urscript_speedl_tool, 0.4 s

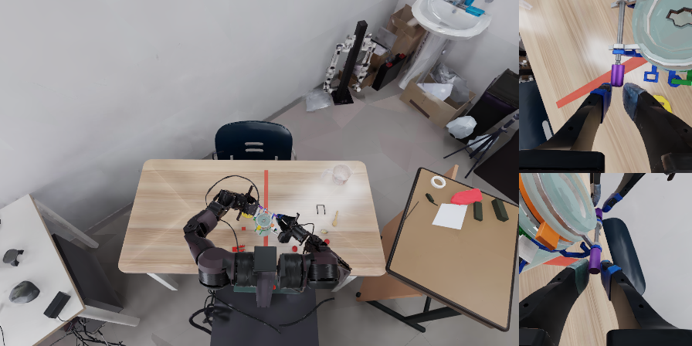R 84 1233 508, -73 10 67, 26 -87 41, 10. L -6 1225 556, 66 73 17, -40 54 -74, 11. Camera 1337, 0 86 51, 100 0 0

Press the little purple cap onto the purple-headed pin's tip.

speedl(in_tool([0.000, 0.000, 0.000, 0.00, -0.01, 0.00]), a=5) # right
rq_move(255) # right
speedl(in_tool([0.014, 0.000, 0.007, 0.00, 0.00, -0.01]), a=5) # left
rq_move(255) # left
